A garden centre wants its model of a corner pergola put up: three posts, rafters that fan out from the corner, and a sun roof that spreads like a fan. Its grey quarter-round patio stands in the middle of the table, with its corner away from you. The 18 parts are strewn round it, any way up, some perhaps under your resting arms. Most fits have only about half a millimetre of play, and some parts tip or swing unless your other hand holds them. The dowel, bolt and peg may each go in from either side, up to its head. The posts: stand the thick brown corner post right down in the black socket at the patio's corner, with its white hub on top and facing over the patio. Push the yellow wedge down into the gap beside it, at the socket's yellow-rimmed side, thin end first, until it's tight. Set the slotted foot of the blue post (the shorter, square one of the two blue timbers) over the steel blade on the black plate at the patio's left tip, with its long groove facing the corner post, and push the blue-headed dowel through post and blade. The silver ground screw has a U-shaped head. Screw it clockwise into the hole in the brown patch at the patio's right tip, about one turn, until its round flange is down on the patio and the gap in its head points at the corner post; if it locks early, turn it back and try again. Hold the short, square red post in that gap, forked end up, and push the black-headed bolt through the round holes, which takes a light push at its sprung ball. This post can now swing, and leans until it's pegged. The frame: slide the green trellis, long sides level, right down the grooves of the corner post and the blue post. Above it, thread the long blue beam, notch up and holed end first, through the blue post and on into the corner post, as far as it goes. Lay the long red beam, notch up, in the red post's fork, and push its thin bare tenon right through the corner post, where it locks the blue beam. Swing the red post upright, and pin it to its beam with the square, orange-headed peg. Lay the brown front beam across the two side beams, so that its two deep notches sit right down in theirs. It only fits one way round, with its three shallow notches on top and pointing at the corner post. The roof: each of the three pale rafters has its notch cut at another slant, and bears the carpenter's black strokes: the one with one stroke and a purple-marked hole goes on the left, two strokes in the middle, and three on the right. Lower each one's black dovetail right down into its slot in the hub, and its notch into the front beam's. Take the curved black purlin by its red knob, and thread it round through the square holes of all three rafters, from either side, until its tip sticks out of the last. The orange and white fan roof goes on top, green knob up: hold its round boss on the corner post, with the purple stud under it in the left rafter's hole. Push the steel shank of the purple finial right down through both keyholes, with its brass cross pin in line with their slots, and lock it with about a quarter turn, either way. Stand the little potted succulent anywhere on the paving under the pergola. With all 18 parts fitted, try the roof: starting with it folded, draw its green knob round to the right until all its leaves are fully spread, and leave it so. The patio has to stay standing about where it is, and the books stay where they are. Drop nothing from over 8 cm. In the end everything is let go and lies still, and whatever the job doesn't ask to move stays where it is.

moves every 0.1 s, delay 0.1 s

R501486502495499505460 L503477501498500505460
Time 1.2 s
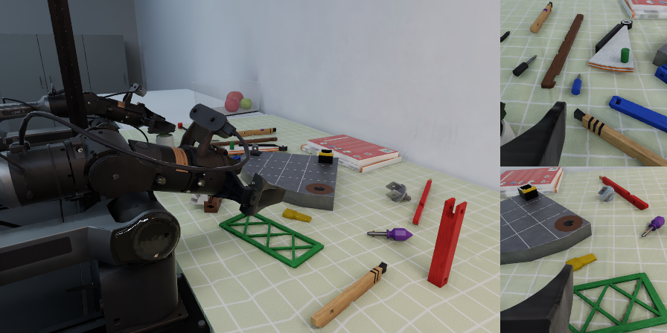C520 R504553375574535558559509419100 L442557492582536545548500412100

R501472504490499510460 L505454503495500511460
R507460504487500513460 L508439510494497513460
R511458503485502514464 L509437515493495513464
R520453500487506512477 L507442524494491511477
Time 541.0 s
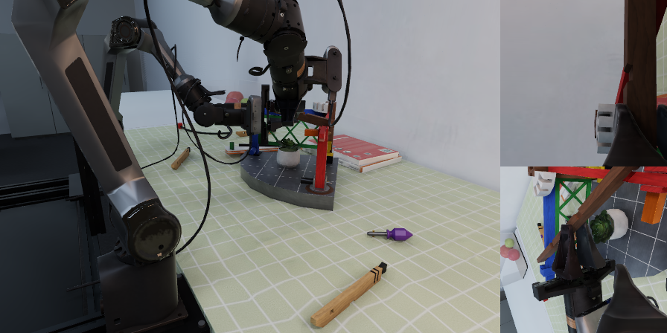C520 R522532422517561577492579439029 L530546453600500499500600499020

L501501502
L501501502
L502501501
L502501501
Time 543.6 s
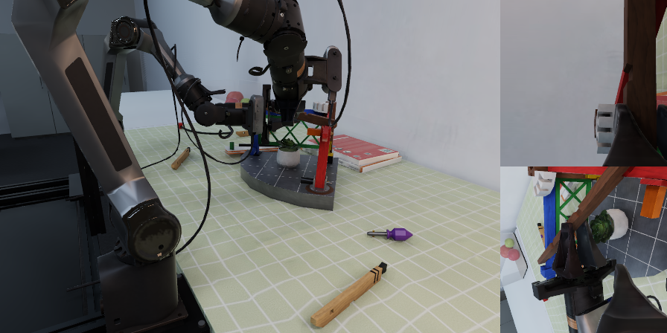C520 R522532422517561577492579439029 L530546452600501501499600499020

hold
hold
hold
hold
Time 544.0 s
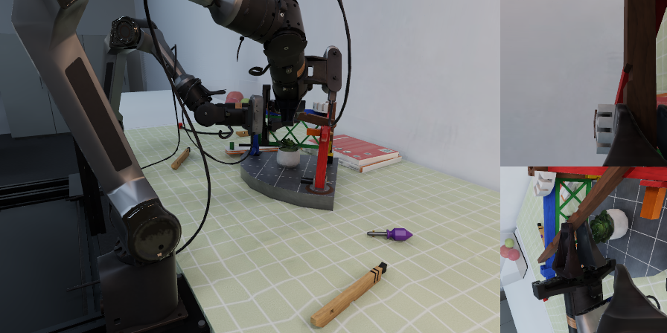C520 R522532422517561577492579439029 L530546452600501500499600499020

L500499500
L500497500
L500495499
L501493500
L501491500
L501489500501501500490
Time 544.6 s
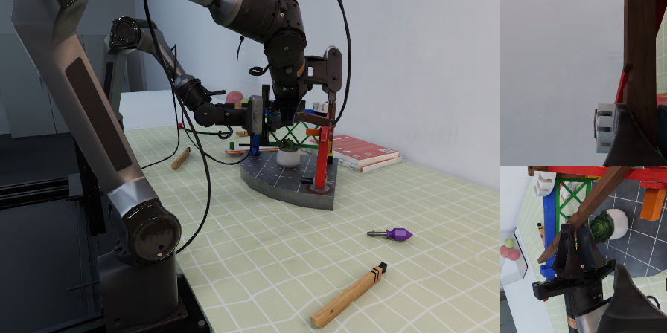C520 R522532422517561577492579439029 L530546452600500500500600499020

L501490500
L501490500
L501491500
L501491499
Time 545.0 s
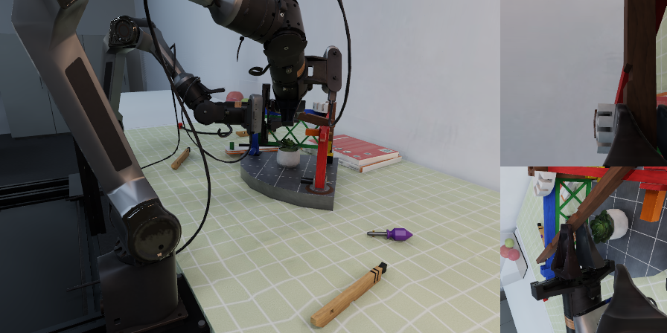C520 R522532422517561577492579439029 L530546453600502499498600499020

L501491499
L501491499
L501491499
L501491499
L501491500
L501492500
L501493500
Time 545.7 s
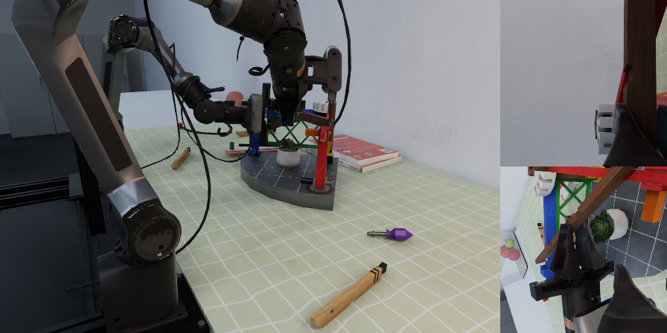C520 R522532422517561577492579439029 L530545452600503499497600500020

L501493500
L501493500
L501493500
L501493500
L501494500
L500494501
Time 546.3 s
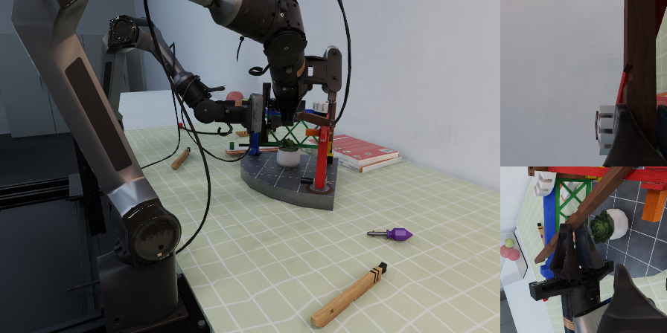C520 R522532422517561577492579439029 L530545452600503499497600501020

L500494501
L500495501
L500495500
L500494501
L500494501
L500495501
L500495501
L500497501
L500500501
L500502501
L500505501
L500507501498499498490
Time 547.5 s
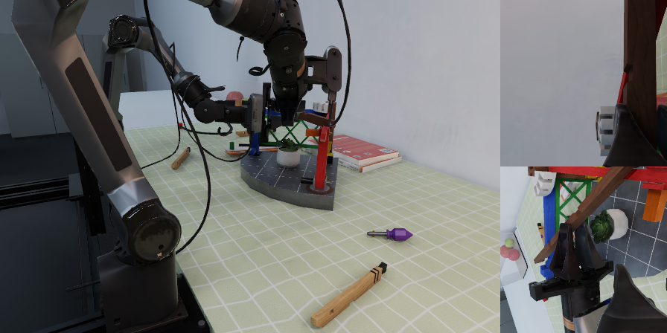C520 R522532422517561577492579439029 L530545452600502499498600501020

L500509501
L500509501
L499508502
L499507502
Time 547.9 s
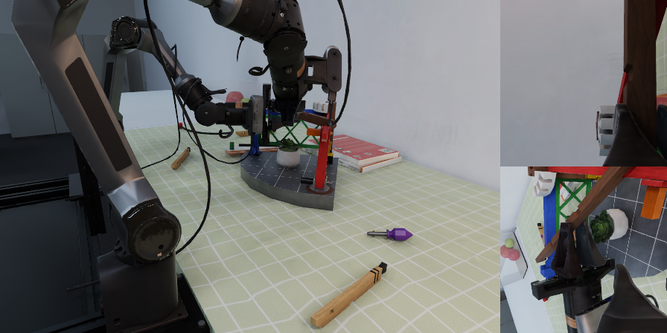C520 R522532422517561577492579439029 L530545452600500499500600501020

L499507502
L499508501
L499508501
L499507501
L499507502
L499507502
L499507502
L499507502
L499507501
L499507501
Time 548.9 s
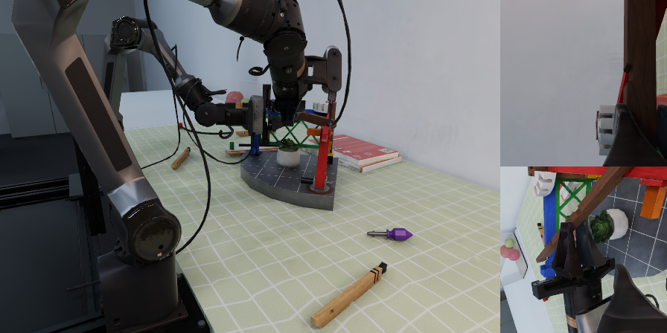C520 R522532422517561577492579439029 L530546452600500499500600500020

L499507501
L499507502
L499507502
L499507501
L499507501
L499507501
L499507502
L499507502
L499507501
L499506501
L499507501
L499507501
L499507501
L499507502
L499507502
L499507501
L499507501
L499507501
L499507501
L498506501
L498505501
L498505500
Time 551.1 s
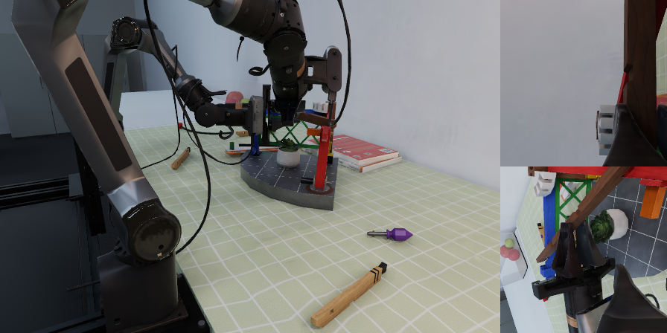C520 R522532422517561577492579439029 L530546453600500499500600500020

L498504500
L497504500
L497503499
L497503499
L496503498
L496503499
L497502501499501501490
L497503502
L498503503
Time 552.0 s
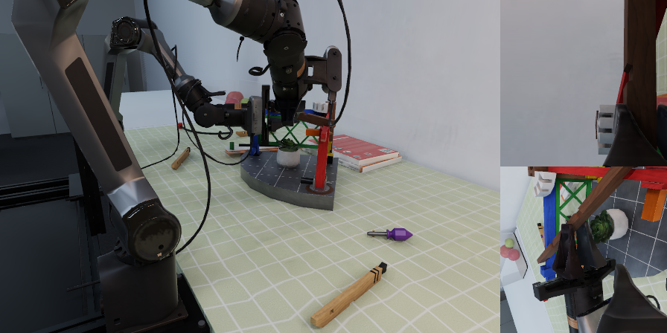C520 R522532422517561577492579439029 L530546452600500499500600499020

L498502502500502501490
L498502502
L499502502
L500502502
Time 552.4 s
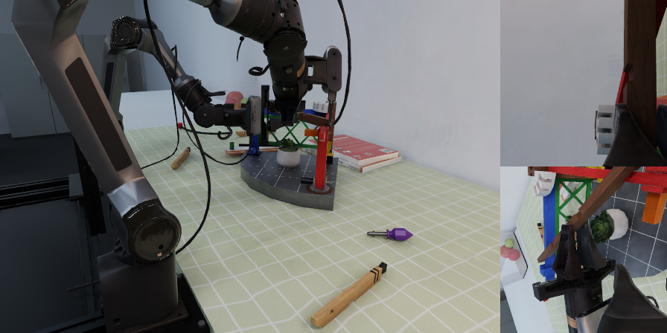C520 R522532422517561577492579439029 L530546452600499498501600499020

L501502502
L501502503
L502502502
L502502502
L503502502
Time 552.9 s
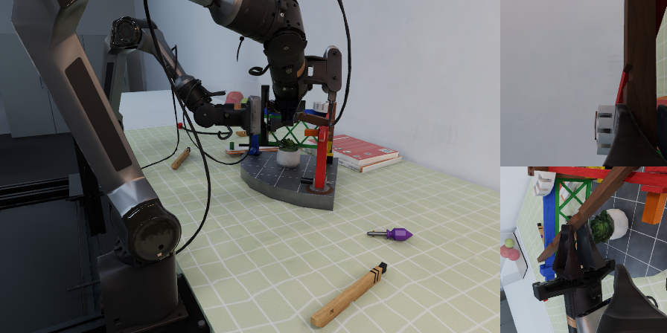C520 R522532422517561577492579439029 L530546452600499497501600499020

L503502502
L503502500
L504502499
L504502499
L504502499500499501490
L504502499
L504502498500498501490
L504502498
L504502498500498501490
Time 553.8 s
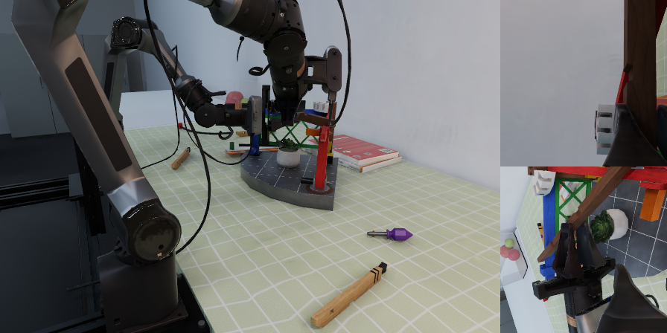C520 R522532422517561577492579439029 L530546453600499499501600499020

L503502498
L502502497500498501490
L501502498
L501502497
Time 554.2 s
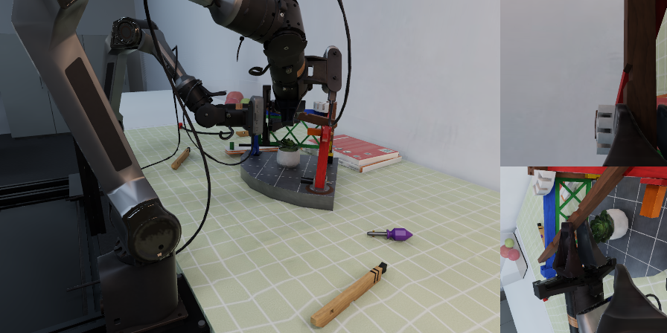C520 R522532422517561577492579439029 L531546452600500500500600499020

L501502497
L500501497
L500501497
L499502497
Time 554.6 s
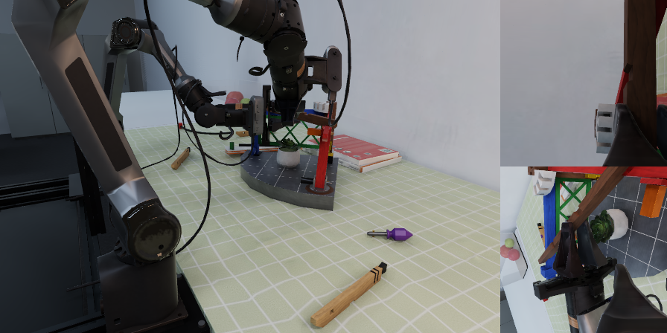C520 R522532422517561577492579439029 L530546452600500501500600499020

L499501498
L498501498
L498502499
L498502500
L498502500
L499502501500501501490
L499502502
L499503502501502501490
L499502500
L498502500
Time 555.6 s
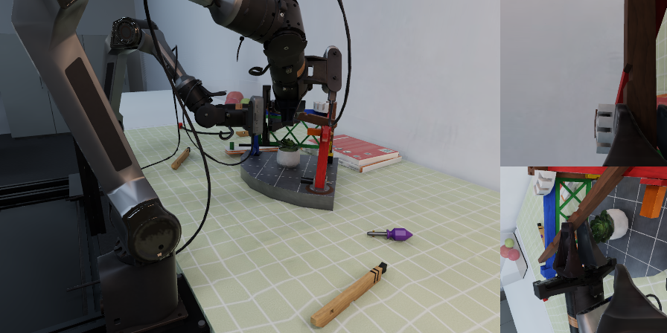C520 R522532422517561577492579439029 L530546452600500500500600499020

L498503500
L499502499
L499502499
L499502499
L499502499
L499503499
L499502499
L499502499
L499502499
L499502499
L499502500
L498503499
L497503499
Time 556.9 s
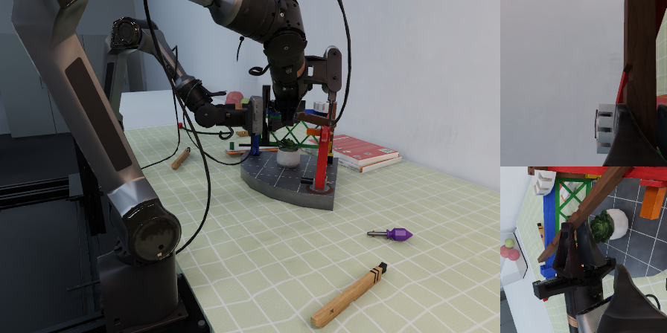C520 R522532422517561577492579439029 L530546452600499499501600499020

L496504498500500502490
L496504499500500503490
L497504500
L498504499
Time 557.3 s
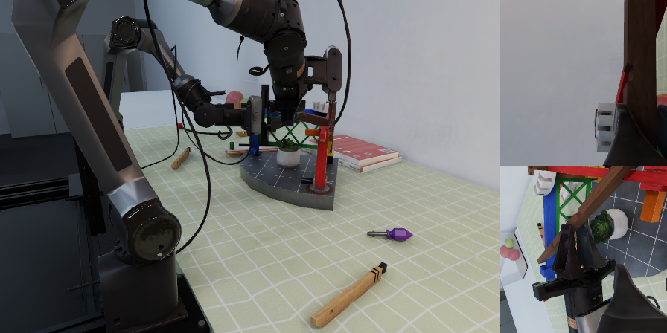C520 R522532422517561577492579439029 L530546452600500499500600499020

L499504499
L499504499
L499504499
L499504499
L499504499
L499504499
L499503499
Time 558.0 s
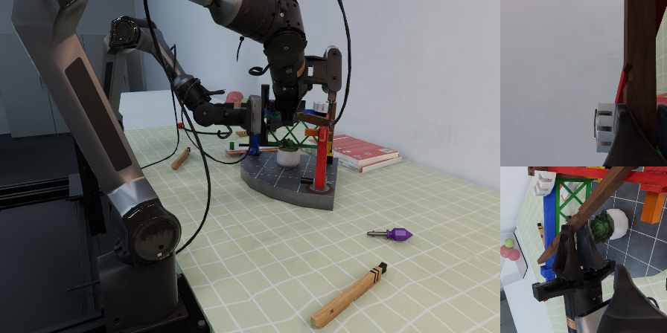C520 R522532422517561577492579439029 L529546452600501499499600499020

L499503499
L499503499
L499503500
L499503500
R508504496496502505500 L499503500
R516507491492503511500 L500503500
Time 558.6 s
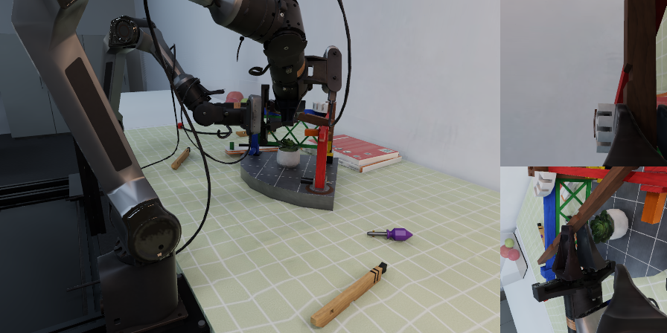C520 R522532422517561577492579439029 L529546452600501499499600499020

R520511486489504514500 L500503500
R517515483488505515500 L500503500
R513514485490504513500 L500503500
R510512487492504510500 L500503499
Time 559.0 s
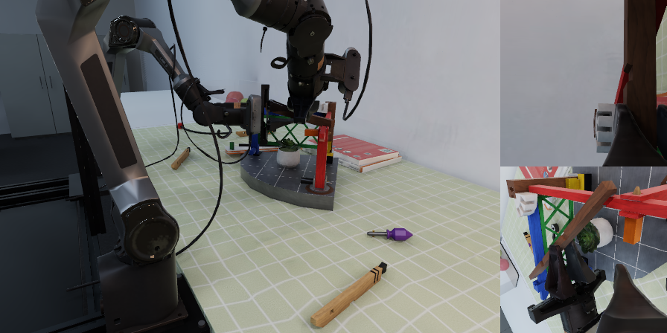C520 R528533418513570570480571432029 L529546452600501499499600499020

R508510488493504508500 L500503500
R507509490494503507500 L500503500
R506509491495503507500 L500502500
R506509491495503507500 L500502500
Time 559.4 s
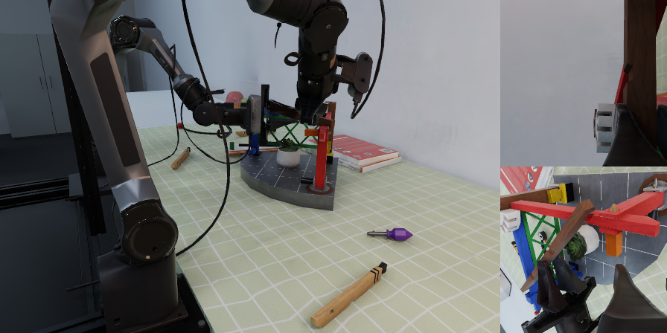C520 R531535415511575565473565429029 L529546452600501499499600499020

R506509491495503506500 L500503500
R505508491495503506500 L500502500
R503507494497502505500 L500502500
R502506496498501504500 L500503500
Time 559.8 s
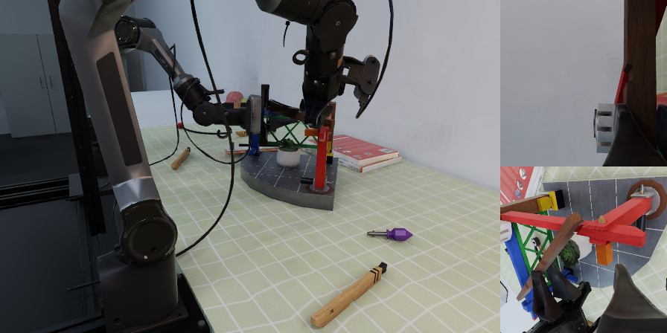C520 R533536413509578562469561427029 L529546452600501499499600499020

R501505497498500503500 L500502500
R501505498499500503500 L500502500
R500505498499501503500 L500503500
R500506498 L500502500
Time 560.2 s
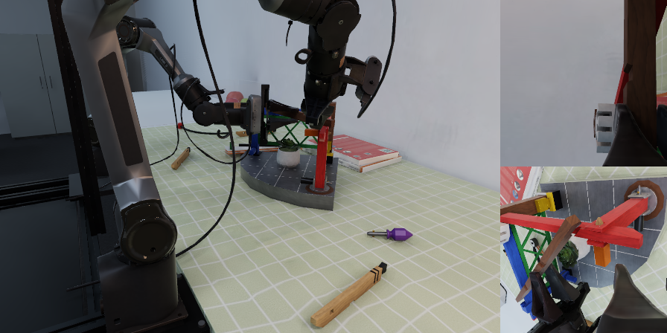C520 R533536412509579561468560427029 L529546452600501499499600499020

R500505498 L500502500
R500505498 L500503500
R500505498 L500502500
R500505498 L500502500
R500505498 L500503500
R500505498 L500502500
R499504499 L500502500
R499502500 L500503500
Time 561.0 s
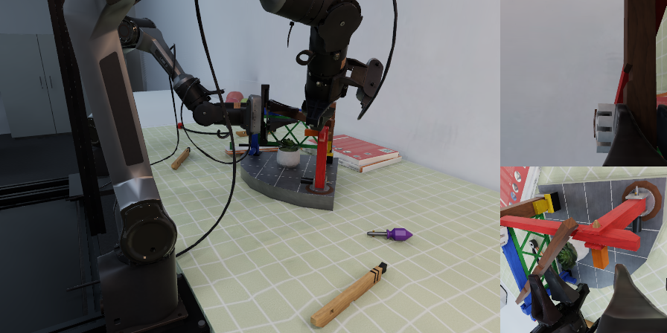C520 R533537412508579561467560427029 L529546452600501499499600499020

R499502500 L500502500
R499502500 L500502500
R499502500 L500502500
R499502500 L500502500
R499502500 L500502500
L500502500
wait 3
R500508498503498495470
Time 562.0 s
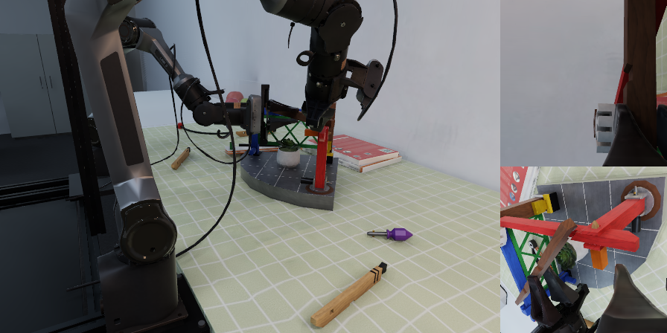C520 R533537412508579561466559427029 L529546452600501499499600499020

R501516496507496490470
R503518493508497486485
R507512492508499484500
R508506493506500485500
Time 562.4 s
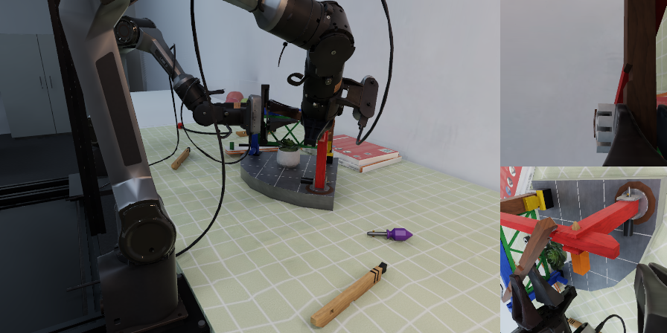C520 R532544410510576564473564428000 L529546452600501499499600499020

R508502494505501488500
R507498500503501492500
R507495504502501495500
R506494507502501496500
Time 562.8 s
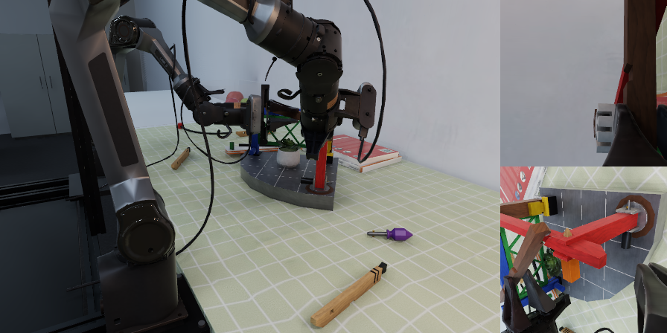C520 R533547409516572567479569431000 L529546452600501499499600499020

R506494509502501497500
R507494511501501497500
R507494510501502497500
R507495506501502498500
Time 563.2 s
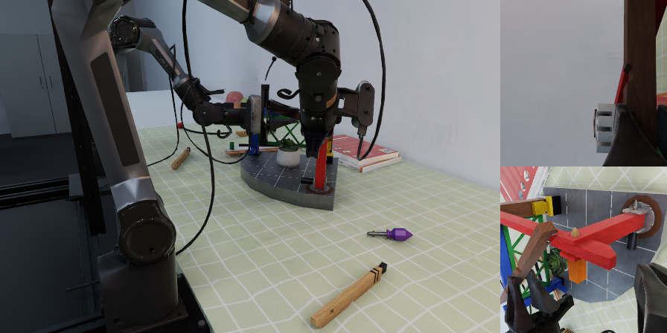C520 R533547411516572568480570431000 L529546452600501499499600499020

R506496503
R506496501
R506496501
R505496501
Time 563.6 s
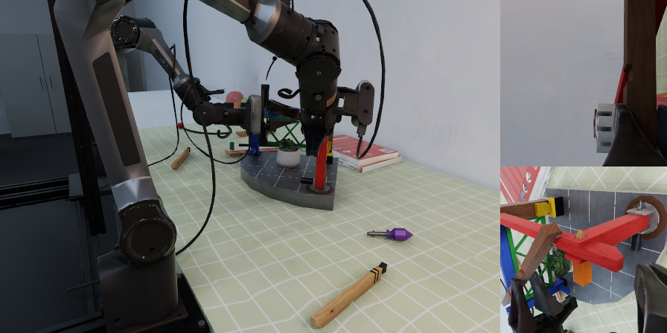C520 R533546412517572568480570431000 L529546452600501499499600499020

R505496501
R505496501
R505496501
R505496501
R505496501
R504497501
R503498501
R502499500
hold
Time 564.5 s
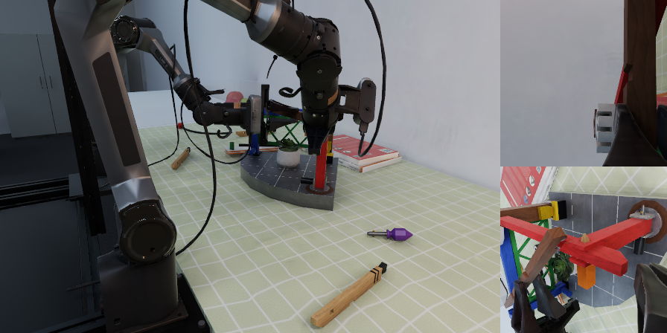C520 R535545412519571568480570432000 L529546452600501499499600499020

hold
R501499502
R502499503
R502499504
R502500505
R501500505
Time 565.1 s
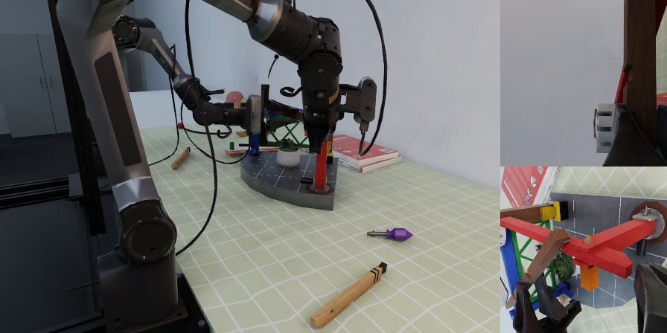C520 R535545413519571568480570432000 L529546452600501499499600499020

R501500505
R502500505
R502499505
R502499503
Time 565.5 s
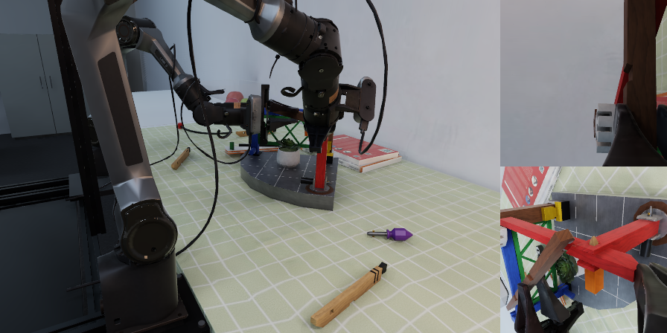C520 R535545415519571568480570432000 L529546452600501499499600499020

R501499502
hold
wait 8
R501500501 L500500498
R501499502 L500500498500501500490
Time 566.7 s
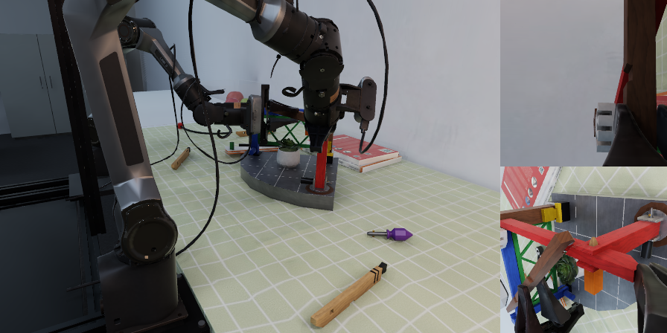C520 R536545415519571568480570432000 L529546453600501500499600499020

L501499498
L501498498
L501499498
L501500498
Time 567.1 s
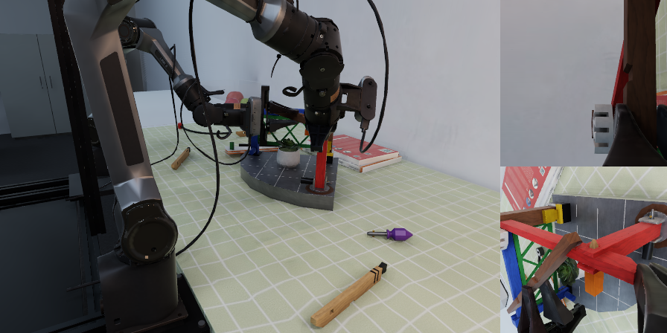C520 R536545415519571567480570432000 L529547452600502499498600501020

L501500498
L501501498499501499490
L501501498
L501501498
hold
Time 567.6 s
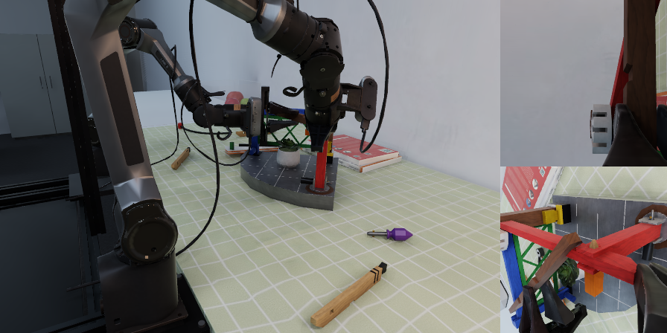C520 R536545415520571567480570432000 L529547452600502499498600499020

hold
hold
hold
hold
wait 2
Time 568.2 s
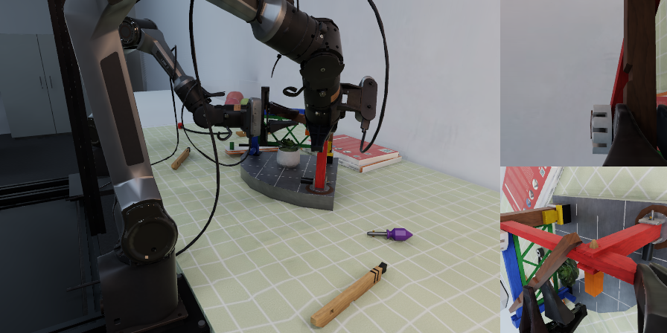C520 R537545415520571567480570432000 L529547452600501499499600500020

R496499491 L501498501500500499521
R494497482 L502495504499499498521
R490496475 L502495504499499498516
R489495470 L502489505498498497500
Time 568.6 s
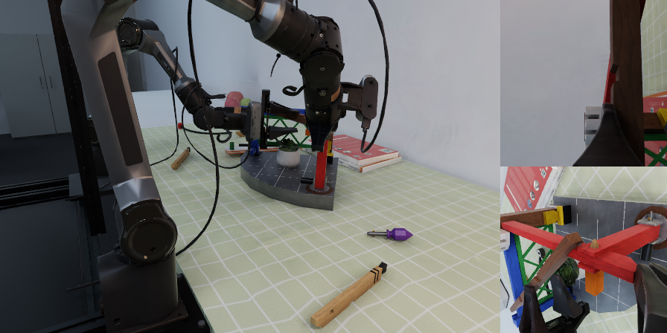C520 R536544413520571568480571432000 L529549452600503498497600502039

R490499477 L502488505498498496500
R492501486 L502488505498498496500
R494503492 L491488504498498497500
R495503493 L480488504498499497500
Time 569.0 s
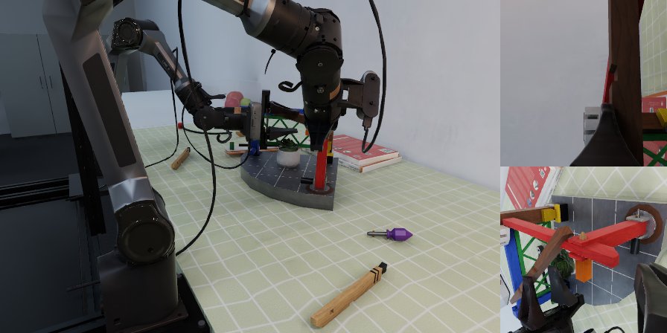C520 R535543409520570568481571432000 L529549452600503498497600502040

R496503493 L473480508496498495500
R495503493 L472472513493496493500
R495503494 L481454521489494489500
R495503494 L489434527486492483500
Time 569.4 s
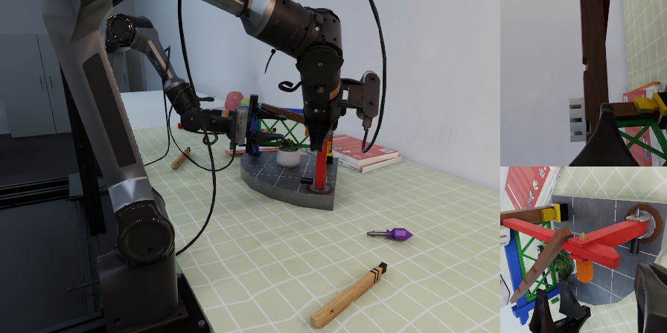C520 R535542409520570568481571432000 L520553452600508497492600503040

R495503494 L493427532485491481500
R496503494 L495441527488492484500
R495503494 L496445532486491486500
R496503495 L497445538484490487500
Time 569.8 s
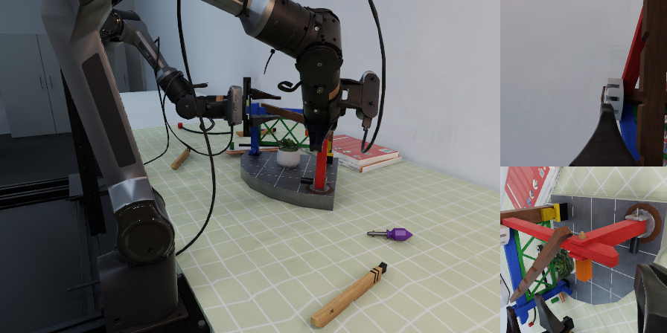C520 R535543408520570568481571432000 L519541457600500501500600494040

R497503495 L498442543482489486500
R497503495 L503444548481487487500
R498502495 L507447550481487488500
R498502495 L508451548482488489500
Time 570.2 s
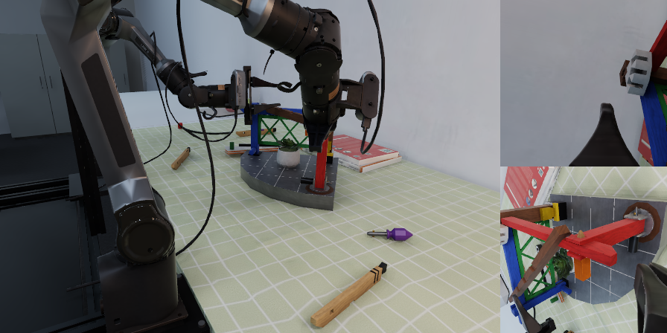C520 R534543408520570568481571432000 L520535467599499510503598481040

R498502496 L509457549482488490500
R497502496 L511460550481487490500
R497502496 L511462549482488491500
R498502496 L511467550482488492500
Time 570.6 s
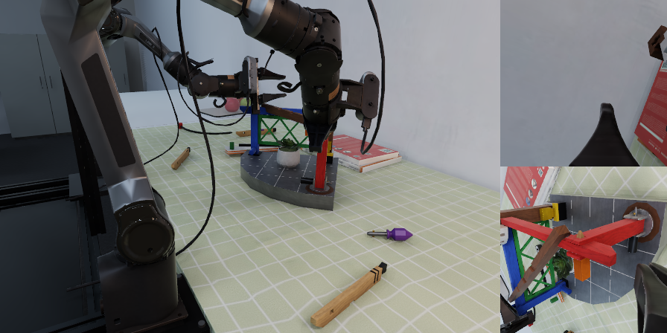C520 R534543408520570568480571432000 L524531479598502521505594467040

R498502496 L512473551482488493500
R497502496 L511474549483488493500
R497502496 L510475549483489492500
R498502496 L510475551483489492500
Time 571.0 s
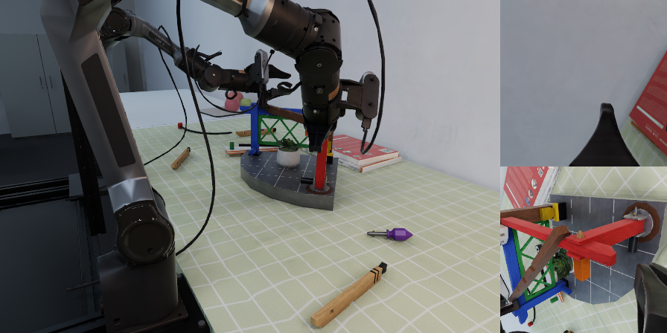C520 R534543408520570568480571432000 L529531490595509528505589455040

R497502496 L509474551484488492500
R497502496 L509473561485486490500
R498502496 L508472572485483489500
R498502496 L504470565491483488500
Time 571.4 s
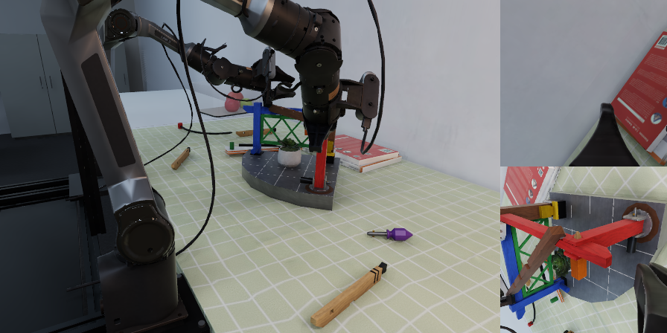C520 R534543408520570568480571432000 L532533495594521528500579439040

R497502496 L502469567494483488500
R497502496 L501471573493482488500
R498502496 L499469568496484488500
R498502496 L498470576495482488500
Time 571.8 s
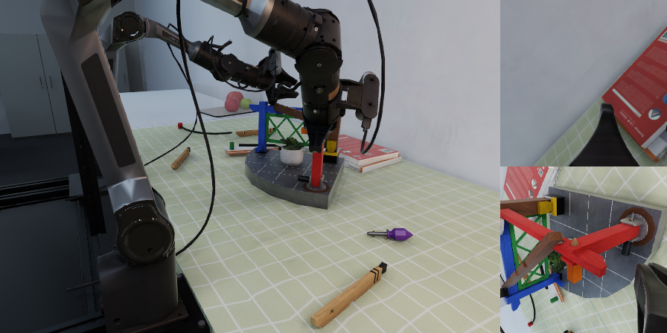C520 R534543408520570568480571432000 L535535503591529529502568427040

R497502496 L497469566498483488500
R497502496 L497471568497483488500
R497502496 L495473575495482488500
R498502496 L495471569497483488500
